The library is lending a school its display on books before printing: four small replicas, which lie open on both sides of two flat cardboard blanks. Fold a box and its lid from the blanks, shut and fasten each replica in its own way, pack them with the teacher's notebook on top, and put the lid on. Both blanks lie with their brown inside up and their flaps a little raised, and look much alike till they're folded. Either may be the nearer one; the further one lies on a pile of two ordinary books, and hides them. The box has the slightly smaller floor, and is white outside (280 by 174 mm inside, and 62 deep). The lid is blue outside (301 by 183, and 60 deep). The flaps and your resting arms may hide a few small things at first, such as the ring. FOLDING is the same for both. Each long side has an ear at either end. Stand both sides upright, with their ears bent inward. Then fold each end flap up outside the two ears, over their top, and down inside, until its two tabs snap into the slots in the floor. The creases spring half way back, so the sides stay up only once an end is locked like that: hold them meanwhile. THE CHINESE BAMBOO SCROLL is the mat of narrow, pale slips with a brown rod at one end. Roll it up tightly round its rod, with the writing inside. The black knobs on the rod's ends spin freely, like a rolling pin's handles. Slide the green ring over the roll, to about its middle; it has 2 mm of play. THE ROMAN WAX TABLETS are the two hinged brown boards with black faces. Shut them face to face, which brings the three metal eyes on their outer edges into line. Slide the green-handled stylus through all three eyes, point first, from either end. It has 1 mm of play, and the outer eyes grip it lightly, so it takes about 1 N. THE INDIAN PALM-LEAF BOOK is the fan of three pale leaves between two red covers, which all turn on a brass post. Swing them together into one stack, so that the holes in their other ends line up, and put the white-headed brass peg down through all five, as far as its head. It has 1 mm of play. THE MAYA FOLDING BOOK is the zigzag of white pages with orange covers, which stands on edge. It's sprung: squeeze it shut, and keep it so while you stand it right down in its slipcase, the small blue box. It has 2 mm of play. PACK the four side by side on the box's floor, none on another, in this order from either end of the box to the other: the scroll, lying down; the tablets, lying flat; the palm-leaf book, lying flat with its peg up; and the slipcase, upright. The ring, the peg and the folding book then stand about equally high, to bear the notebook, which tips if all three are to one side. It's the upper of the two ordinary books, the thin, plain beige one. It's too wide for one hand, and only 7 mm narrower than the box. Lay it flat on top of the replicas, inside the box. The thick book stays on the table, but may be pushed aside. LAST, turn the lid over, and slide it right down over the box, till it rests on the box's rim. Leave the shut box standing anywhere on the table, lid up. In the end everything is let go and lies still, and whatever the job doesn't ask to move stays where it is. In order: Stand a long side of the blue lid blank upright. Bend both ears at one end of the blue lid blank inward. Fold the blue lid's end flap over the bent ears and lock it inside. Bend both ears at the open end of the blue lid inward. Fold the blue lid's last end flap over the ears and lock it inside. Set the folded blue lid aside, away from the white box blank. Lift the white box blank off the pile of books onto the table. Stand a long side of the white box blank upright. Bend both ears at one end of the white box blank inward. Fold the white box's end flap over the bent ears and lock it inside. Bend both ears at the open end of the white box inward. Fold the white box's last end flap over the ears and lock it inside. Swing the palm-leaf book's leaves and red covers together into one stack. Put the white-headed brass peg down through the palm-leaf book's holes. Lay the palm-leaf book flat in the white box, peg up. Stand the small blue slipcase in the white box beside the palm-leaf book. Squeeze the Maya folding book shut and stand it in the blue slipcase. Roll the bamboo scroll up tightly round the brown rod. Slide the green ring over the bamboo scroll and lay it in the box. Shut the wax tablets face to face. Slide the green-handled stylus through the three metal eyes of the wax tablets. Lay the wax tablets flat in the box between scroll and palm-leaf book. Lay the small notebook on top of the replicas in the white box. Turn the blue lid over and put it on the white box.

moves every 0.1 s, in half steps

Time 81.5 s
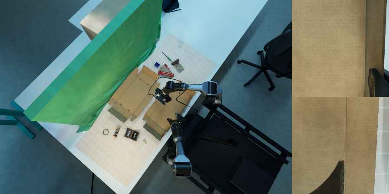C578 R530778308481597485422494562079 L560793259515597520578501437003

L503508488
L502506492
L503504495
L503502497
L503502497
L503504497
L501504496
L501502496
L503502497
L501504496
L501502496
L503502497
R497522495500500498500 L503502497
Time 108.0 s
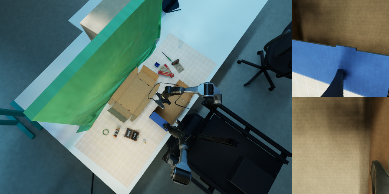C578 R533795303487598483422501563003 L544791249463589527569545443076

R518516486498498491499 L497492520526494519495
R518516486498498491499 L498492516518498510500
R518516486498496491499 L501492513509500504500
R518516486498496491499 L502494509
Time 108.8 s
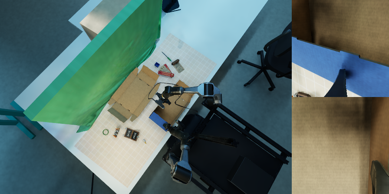C578 R533795303487598483422501563003 L543791251455582534566557451071

R518516486498498491499 L502496509
R518516486498498491499 L502496507
R518516486498496491499 L502496507
R518516486498496491499 L502496507
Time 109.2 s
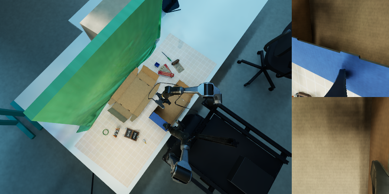C578 R533795303487598483422501563003 L543791251454582534566557450071

R518516486498498491499 L502496507
R518516486498496491499 L503498505
R518516486498496491499 L503498505
R518516486498496491499 L501498504
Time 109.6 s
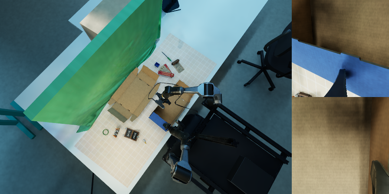C578 R533795303487598483422501563003 L543790251454582534565557450071

R518516486498496491499
R518516486498496491499
R518516486498496491499
R518516486498496489499 L499496504
R515516487496496489499 L499496506499498498500
R515516487496496489499 L501494506
R513516489495498486499 L499494506497498495500
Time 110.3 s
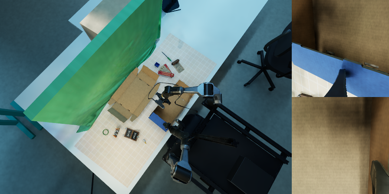C578 R533795304488598483422501563003 L543789252455582535565557450071

R513514489495498488499 L501504502487506493500
R513514489496498489499 L503510503478514489500
R515514487496498491499 L508516502473520485494
R515514487496498491499 L510522500471522485494
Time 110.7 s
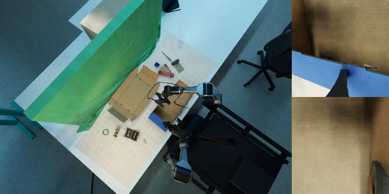C578 R532795304488598482422502563003 L543790254461587529565549441067

R515514487498498491499 L511524498473516483495
R515514487498498491499 L509526496474510479500
R513514487498498491499 L510522494481504483500
R515514487496498491499 L510518492488504489500
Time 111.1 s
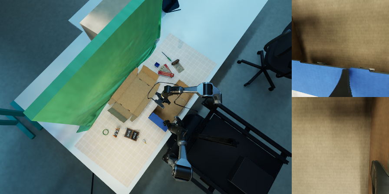C578 R532795304488598482422502563003 L543791254469592522565538435064

R516514485496498491499 L511520490491504494500
R515514487498498491499 L511520490491504494500
R515514487498498491499 L511520490493504494500
R515514487496498491499 L511520490493504496500
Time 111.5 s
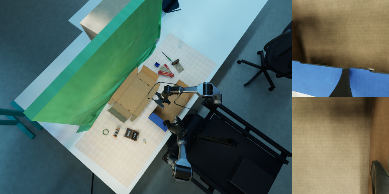C578 R532795304488598482422502563003 L543791254469593522566537434064

R516514485496498491499 L511520490493504496500
R515514487498498491499 L511520490493502496500
R515514487498498491499 L509520490493502496500
R516516485496498491499 L509520490493502496500
R516514485496498491499 L509520490493502496500
R515514487498498491499 L509520490493502496500
R515514487498498491499 L509520490493502496500
R515514487496498491499 L509516490496504499500
R516514485496498491499 L508510492498504501500
R515514487498498491499 L508506492501506504500
R515514487498498491499 L508502492502506507500
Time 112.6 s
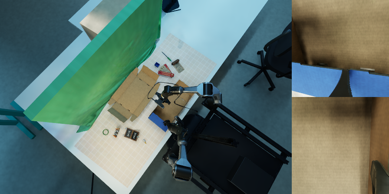C578 R532795304488598482422502563003 L544791255468592523564539433064

R516514485496498491499 L508502492503504505500
R515514487496498491499 L506504491
R515514487498498491499 L506504493496508501500
R515514487498498491499 L509504496491514502500
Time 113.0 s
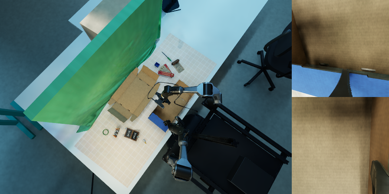C578 R532795304488598482422502563003 L544790255466591524561541433064

R516514485498498491499 L511504498487520503500
R516514485496498491499 L512506501485522505500
R515514487496498491499 L510508500485516501500
R515514487498498491499 L509512498488512497500
